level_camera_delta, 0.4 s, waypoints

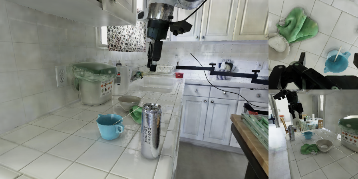R 65 59 561, -11 99 5, 2 5 -100, 84. Camera 301, 0 24 97, 100 -2 0

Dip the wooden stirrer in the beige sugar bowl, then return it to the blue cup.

R451566445494490510500
